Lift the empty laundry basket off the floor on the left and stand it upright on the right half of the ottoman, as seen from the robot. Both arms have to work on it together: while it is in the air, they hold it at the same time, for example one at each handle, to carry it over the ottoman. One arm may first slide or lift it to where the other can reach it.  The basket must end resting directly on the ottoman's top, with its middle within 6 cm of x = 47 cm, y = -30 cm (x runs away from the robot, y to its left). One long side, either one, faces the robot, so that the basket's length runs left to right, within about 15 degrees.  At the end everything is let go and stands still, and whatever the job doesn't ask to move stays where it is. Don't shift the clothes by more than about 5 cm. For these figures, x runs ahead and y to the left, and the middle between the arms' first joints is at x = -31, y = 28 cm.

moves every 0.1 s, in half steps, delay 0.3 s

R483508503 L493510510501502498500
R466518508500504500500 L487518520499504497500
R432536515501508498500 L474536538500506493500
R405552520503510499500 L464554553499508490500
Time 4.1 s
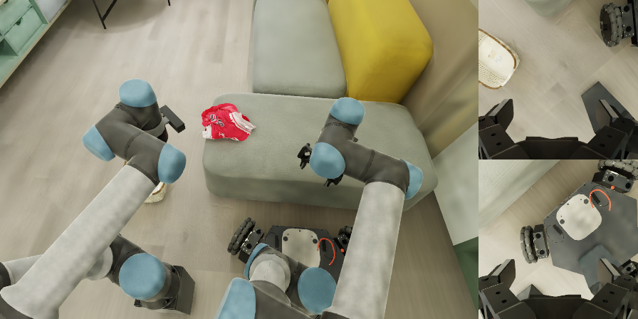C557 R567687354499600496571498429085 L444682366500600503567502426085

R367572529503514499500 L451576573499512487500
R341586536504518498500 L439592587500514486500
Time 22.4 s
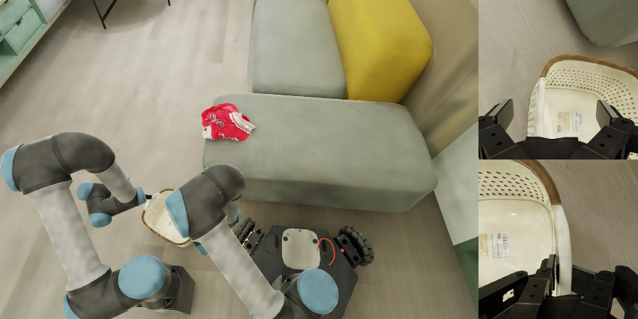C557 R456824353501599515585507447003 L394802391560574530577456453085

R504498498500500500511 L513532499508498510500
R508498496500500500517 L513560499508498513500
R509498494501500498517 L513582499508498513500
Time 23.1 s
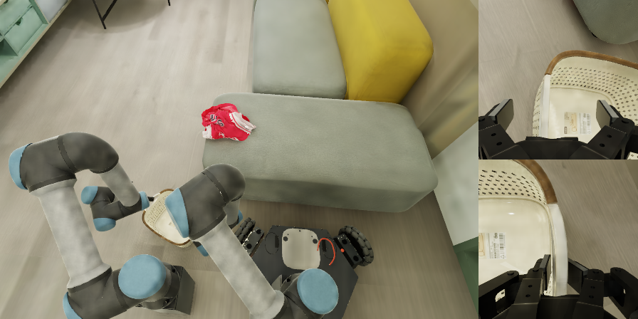C557 R458824352502599515585506447018 L395810391556576533579462453085

R501470510518496495500 L502532504502500501472
R497466512518496495500 L502522504502500501473
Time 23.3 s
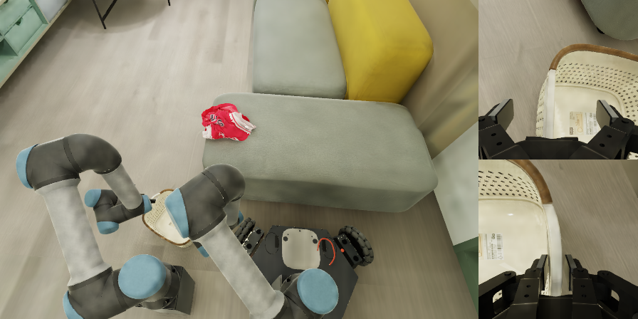C557 R459824351503599517585506447023 L396815390555576534580463453075

R491470513514498497500 L502512504500500500460
R489474512510498499500 L501508503500500500460
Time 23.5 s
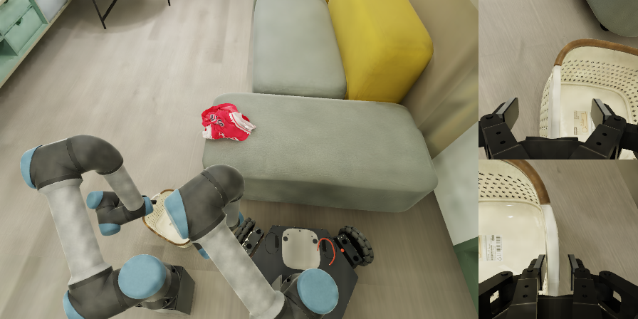C557 R460823351504598519585506448025 L396817390555576534580464453062

R488480511509500501474 L501504503500502500460
R488482511506500502474 L501502503500502500460
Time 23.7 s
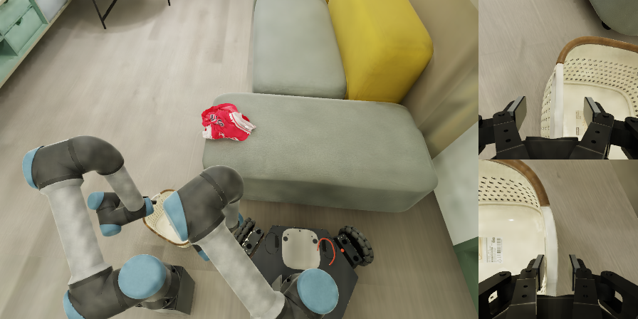C557 R460822351506597522586506449026 L396818390555576535580464453048

R488484511505500503474 L501500503500502500466
R488486511 L501500503500500500480
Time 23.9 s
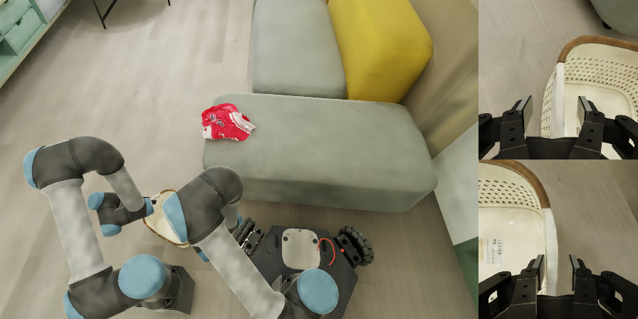C557 R460821351507597523586506449026 L396819390555576535580464453027

R500500500500500500485 L500500500500500500490
L500500500500500500490
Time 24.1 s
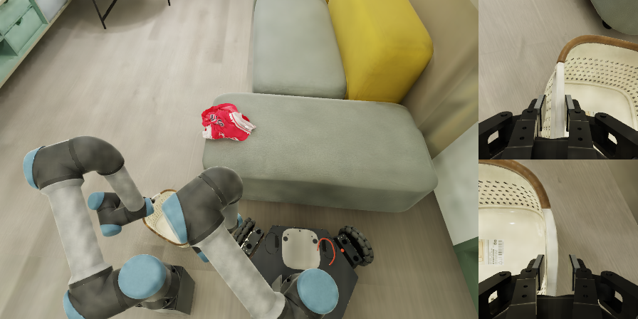C557 R460821352506597524586507449015 L396819390555576534580463453010

L500500500500500500490
hold
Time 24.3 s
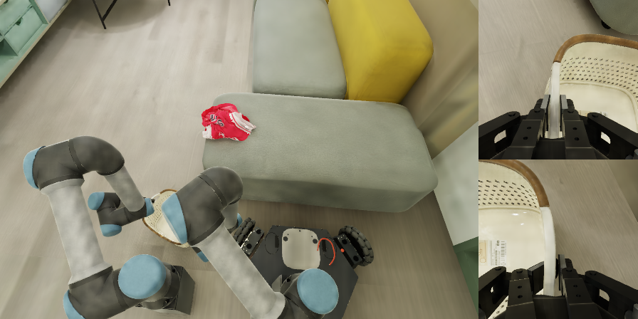C557 R460821352506597524586507449004 L396819390555576534580463453010

R500500500500500500538
R500500500500500500538
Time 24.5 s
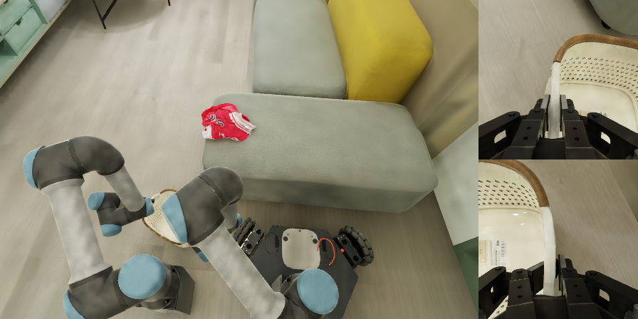C557 R460821352506597524586507449004 L396819390555576534580463453010

R500500500500500500538
R500500500500500500538
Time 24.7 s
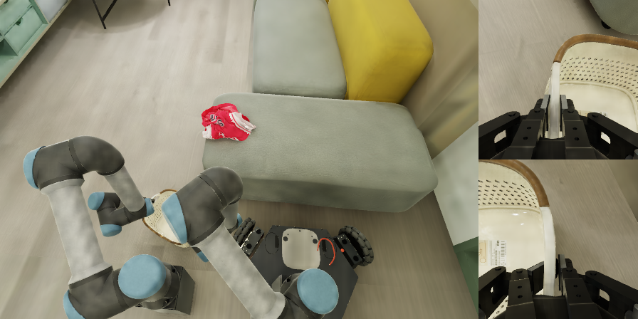C557 R460821352506597524586507449004 L396819390555576534580463453010

R500500500500500500528
R499500502500500500514
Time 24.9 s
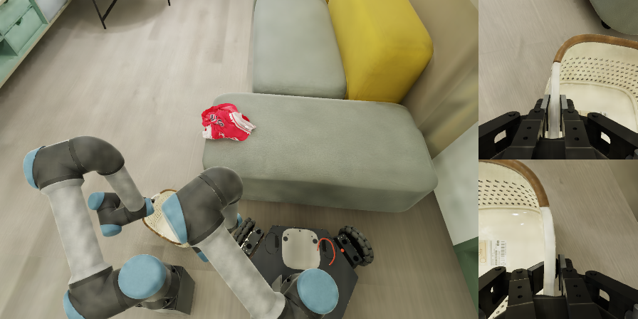C557 R460821352506597524586507449021 L396819390555576534580463453010

hold
hold
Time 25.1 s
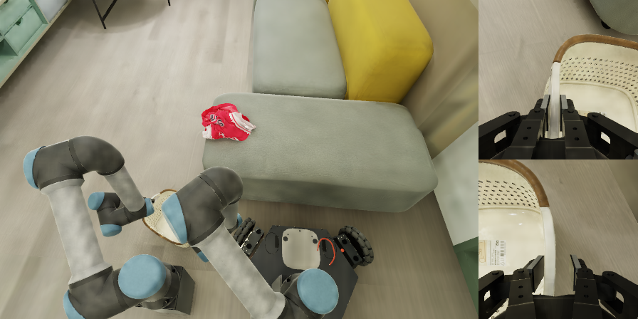C557 R460821352507597524586507449042 L396819390555576534580463453010

hold
hold
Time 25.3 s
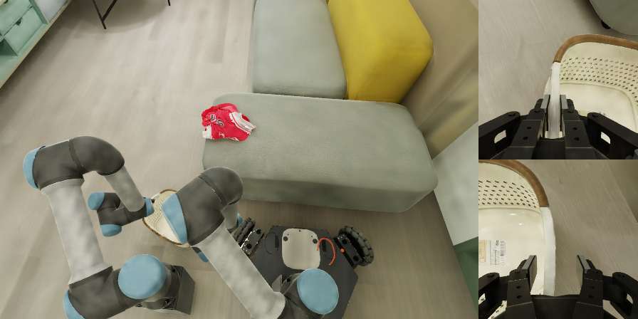C557 R460821352506597524586507449042 L396819390555576534580463453010

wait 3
R499496502
R496492502502500501500
R495490504
R494488506503500502500
R494488506
R495490504
R496492502
R496492502
R497494501
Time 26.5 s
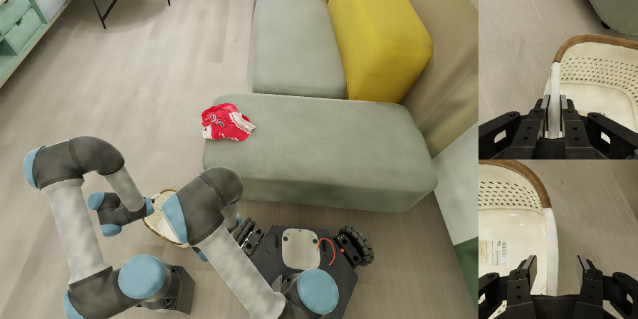C557 R459820352506597524586507449042 L396819390555576534580463453010

R499494502
hold
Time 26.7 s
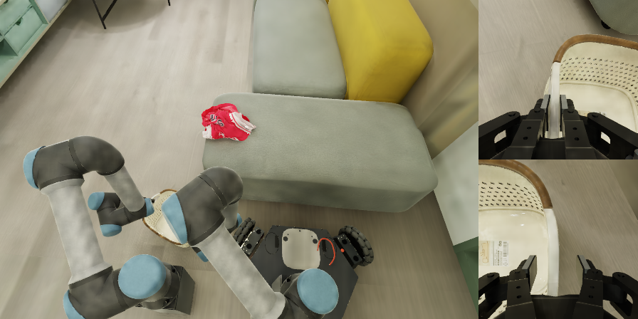C557 R459820352506597525586508449042 L396819390555576534580463453010

hold
hold
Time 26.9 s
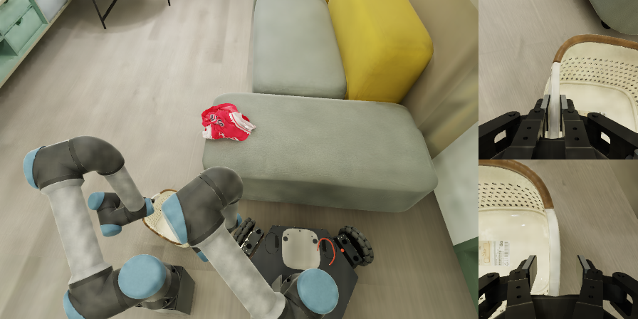C557 R459819352506597525586508449042 L396819390555576534580463453010

hold
hold
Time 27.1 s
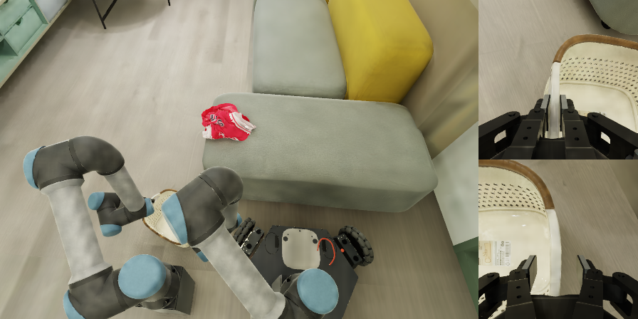C557 R459819352506597525586508449042 L396819390555576534580463453010

R500494500500500500494
R500484500500500500494
R500478500500500500486
R500474500500500500486
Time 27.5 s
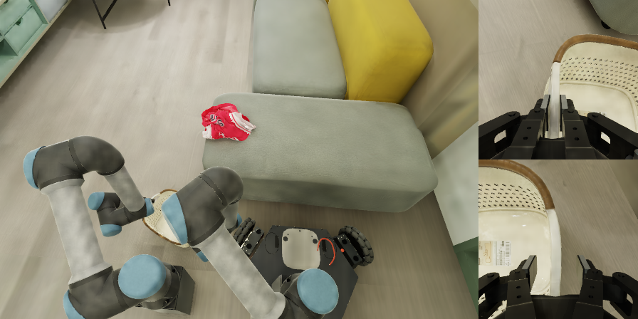C557 R459819352505597525586508449042 L396819390555576534580463453010

R502478501500500500485
R502484501500500500486
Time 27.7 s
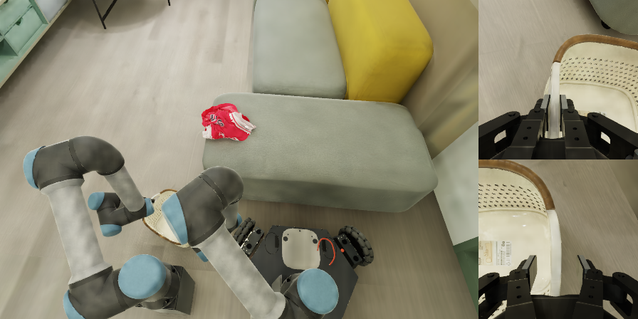C557 R459818353505597525586509449037 L396819390555576534580463453010

R502490501500500500470
R500496500500500500472
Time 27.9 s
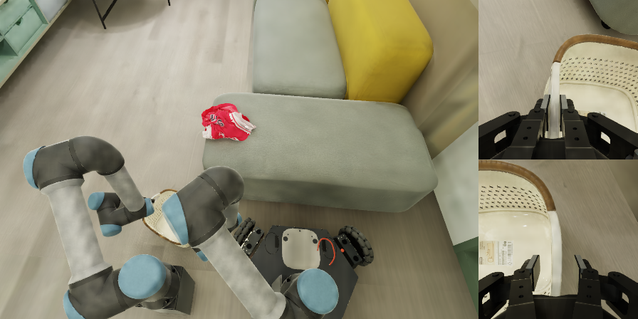C557 R459816353505597525586509449030 L396819390555576534580463453010

R500498500500500500476
R501500498500500500478
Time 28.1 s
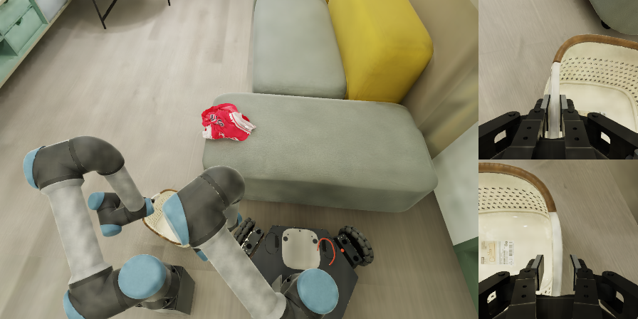C557 R459816353505597525586509449024 L396819390555576534580463453010

R500500500500500500489
R500500500500500500489
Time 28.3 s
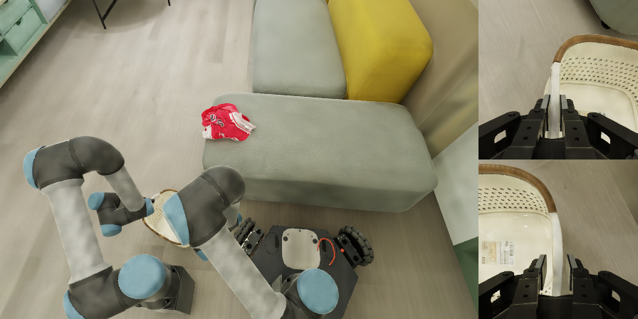C557 R459815353505597525586509449011 L396819390555576534580463453010

R500502500500500500489
hold
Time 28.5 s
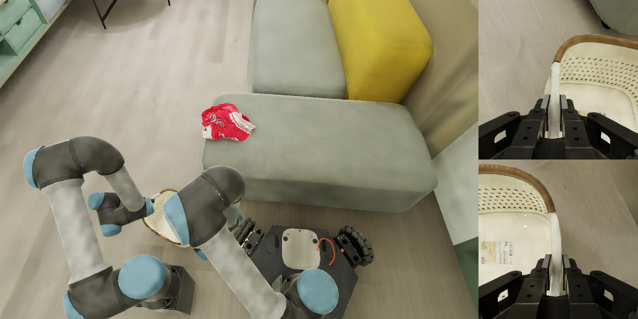C557 R459815353505597525586509449011 L396819390555576534580463453010

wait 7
R501490498 L501488498
R501480498 L501476498
R502458497502500501490 L502450497504500501490
R502436497503500502490 L501426498506500502490
R500408500508500503490 L502394501508500503490
R501384503508500503490 L503368507511500502490
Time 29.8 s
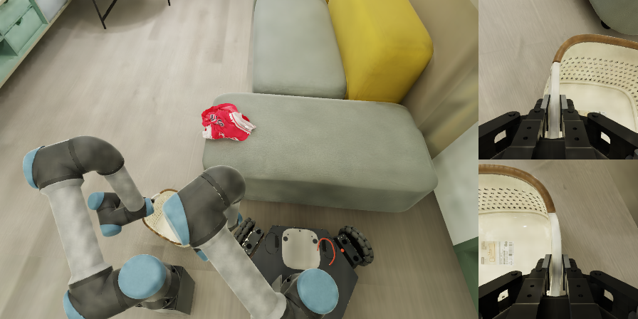C557 R459813352505597526586509449011 L396817390555576534580464453010

R502356511511500502490 L504340512511500502490
R503336517511500502490 L507318519511500502490
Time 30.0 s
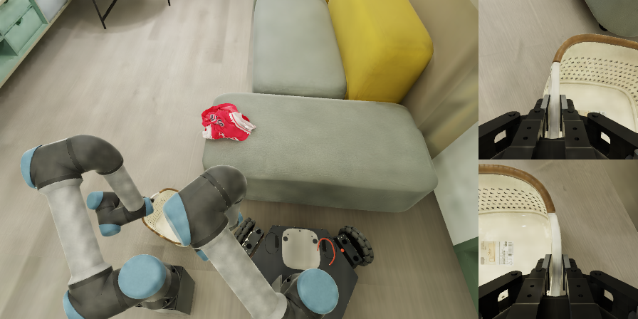C557 R460810352505596526586509449011 L396813390555576535580464452010

R508316524508500503490 L512300529509502501490
R512300532506500502490 L516288537506502502490
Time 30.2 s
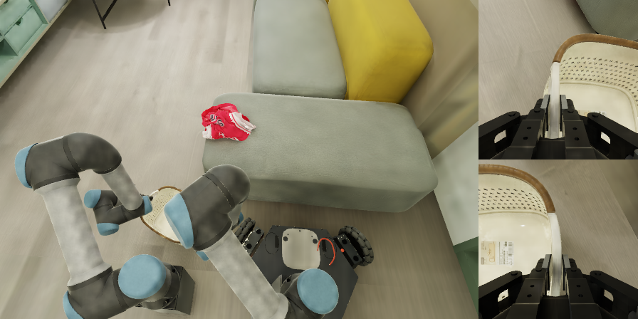C557 R460801353504596528585511449011 L396803390554576537581466452010

R519290537 L523282544
R525286541 L530280549
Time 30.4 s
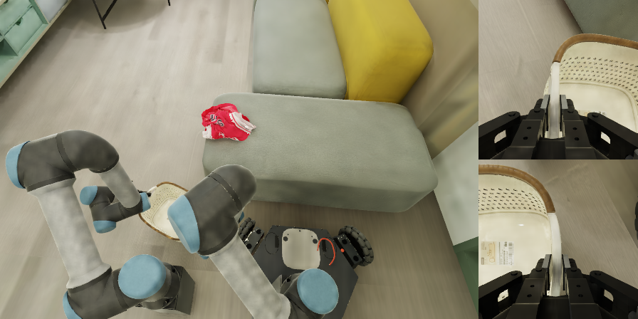C557 R460791354504595530585513449011 L397791392554575538581467451010

R535284541502502501490 L541280549503504499490
R544284539 L551282549
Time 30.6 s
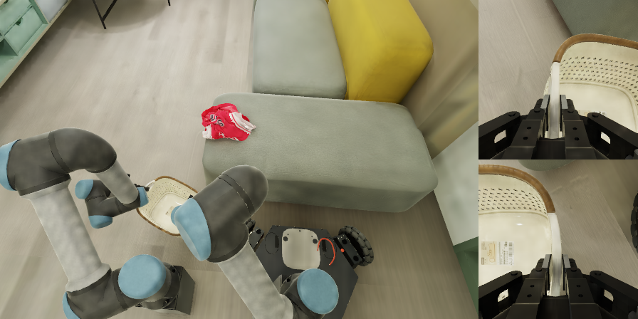C557 R461778357504595531585513449011 L397778395554575539581468450010

R558288536500504500490 L567284547503506499490
R569290534 L577288547
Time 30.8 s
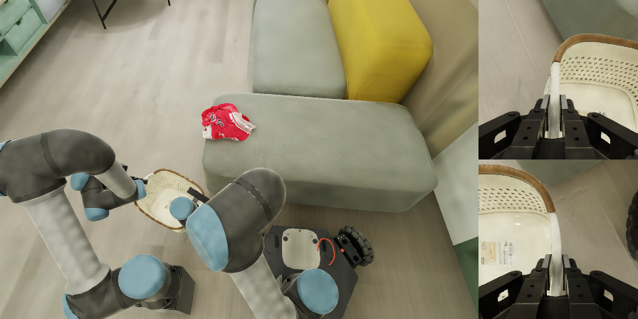C557 R462769359504595531585513449011 L399769397554575539581468450010

R588298530500506500490 L596294543502506501490
R603304526 L611302539
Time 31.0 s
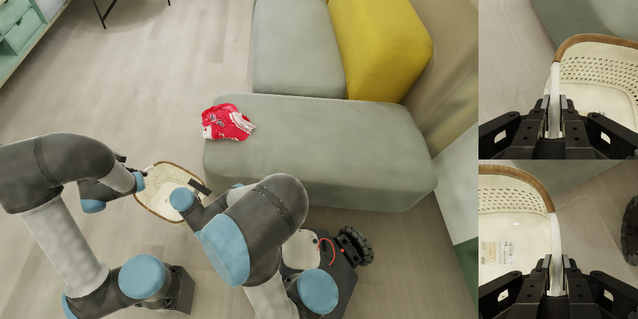C557 R464756361504595532585514449011 L402756400554575538580468449010

R624318523 L632314533
R641328520 L649326530503504499490
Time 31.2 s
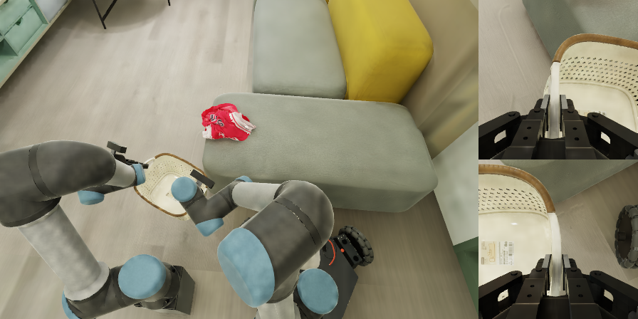C557 R470741364505595531584513448011 L408741403555575538579468448010

R661348519 L666346525
R676364517 L679360521
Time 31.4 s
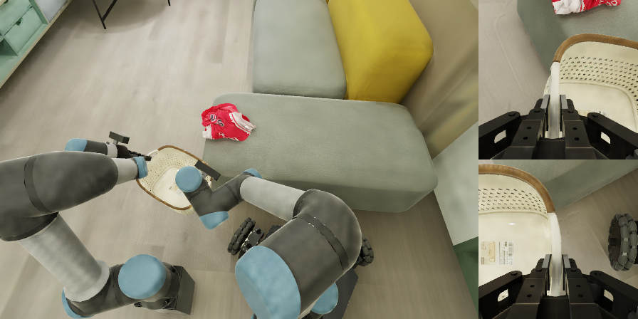C557 R475732365505595531584513447011 L413732405555575537579468448010

R690386519 L690382519501500498490
R699404520502496501490 L698396517
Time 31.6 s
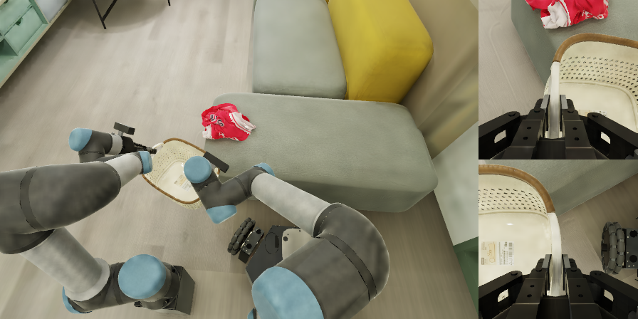C557 R484722367505595531584513447011 L422723407555575537579468447010

R705422524 L702414518501496498490
R709436529502492501490 L704426519503494499490
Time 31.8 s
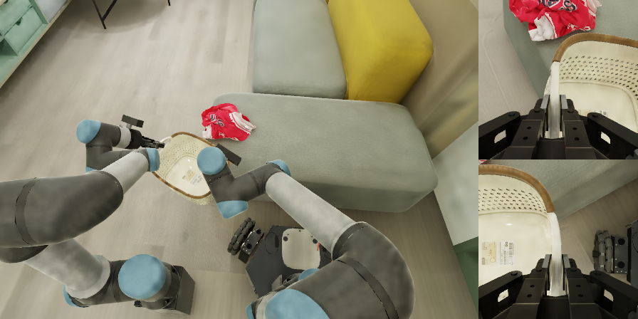C557 R498713369505595531584513447011 L436714408555575537579468447010

R712450536500490500490 L705440522503490499490
R715458543500488500490 L705450524503490499490
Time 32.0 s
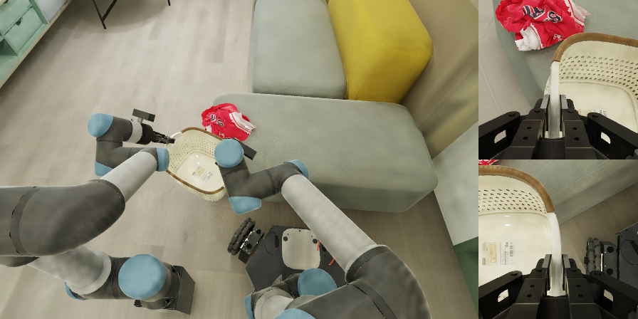C557 R507709370504595531584514447011 L445710409555575537579468448010

R715468550500488500490 L703458528503488499490
R713474556500486500490 L702464532503486499490
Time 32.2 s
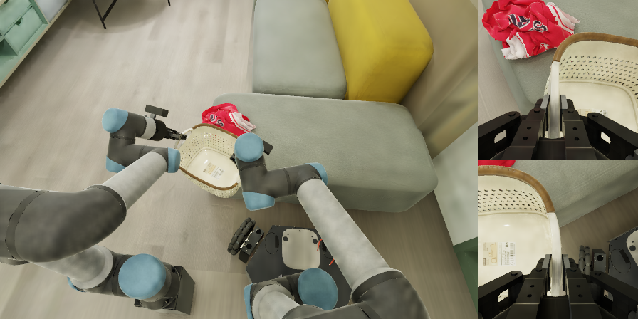C557 R523705373504595532585514449010 L460706411554575538580468450010

R710482564500486500490 L699470537501486498490
R710486571500484500490 L697476541501484498490
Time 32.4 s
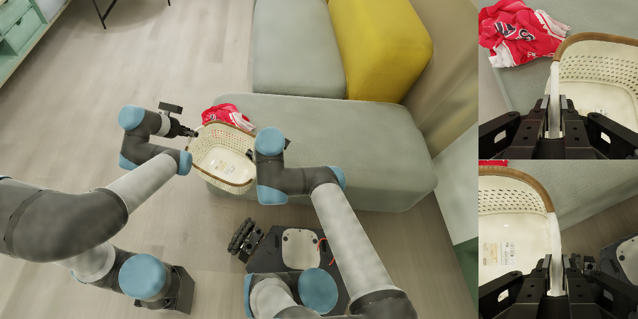C557 R533703376503595532586514451010 L469704412553575539581469451010

R708490577500484500490 L695482544502484497490
R707494583500482500490 L695486547502484497490
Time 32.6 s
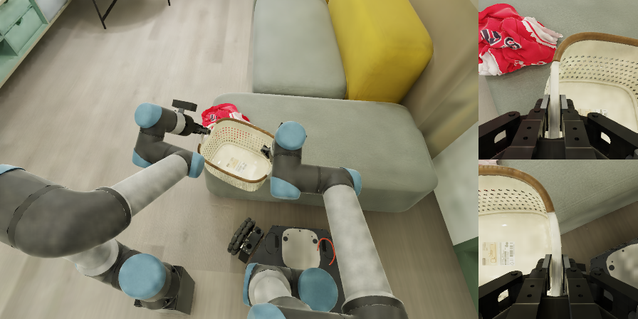C557 R548701381502595532588514454010 L483702415551575542583469454010

R706496588500482500490 L693490550502484497490
R703500593500482500490 L691492553501484498490
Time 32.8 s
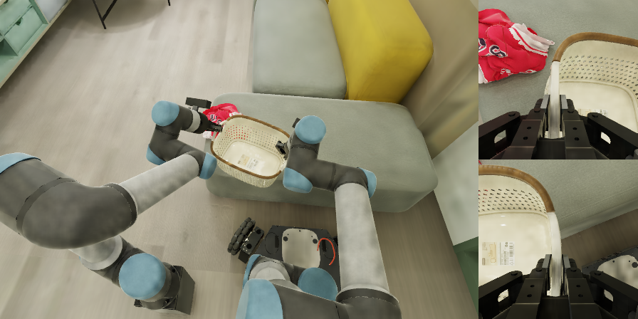C557 R561701385501595532589514457010 L495701418549575543585469457010

R702502597502482501490 L688494557501482498490
R700504600502482501490 L689496559503482499490
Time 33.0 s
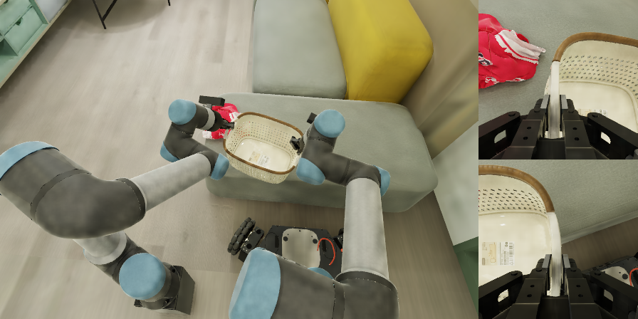C557 R570700389500595532590513459010 L503701420548575545586469460010

R698508604500482500490 L688500561503482499490
R697510605500480500490 L687502563501482498490
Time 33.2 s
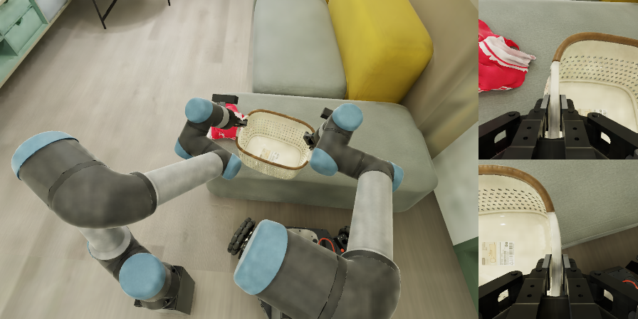C557 R582700395499595532592513463010 L514701423547575546587469463010

R694512609500480500490 L686506564501482498490
R693514610499480502490 L686508564501482498490
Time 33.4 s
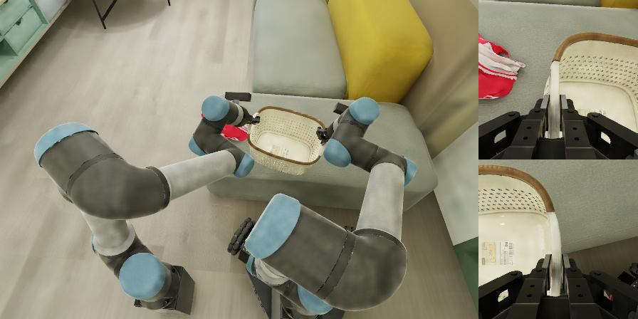C557 R597701403497595532593514467010 L528701428544575549589469467010

R692516612499482502490 L686510567501484498490
R692518612499482502490 L686512567501484498490
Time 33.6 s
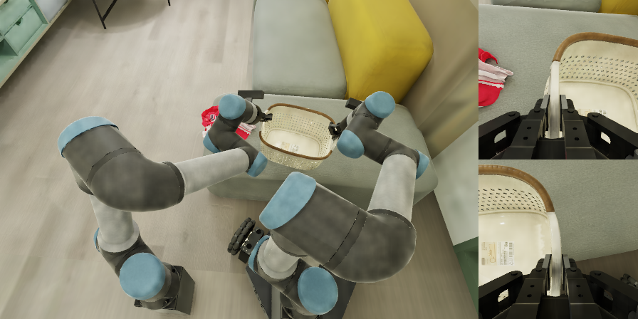C557 R606701408497595532594514470010 L536701431543575551590469470010

R692520612499484502490 L688514568500484500490
R691524611500484500490 L688518568500484500490
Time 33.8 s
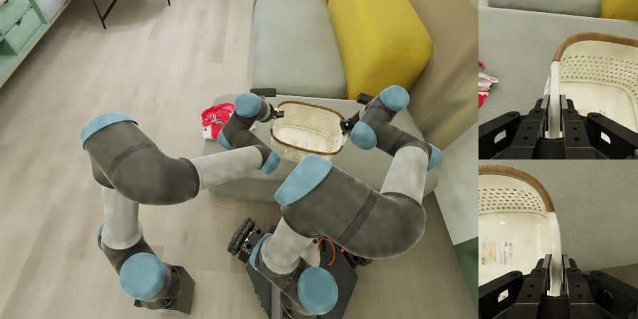C557 R618702415495595532596514474011 L547702435541575552591469473010

R692528609500484500490 L690522569500484500490
R692530609500484500490 L691526568500486500490
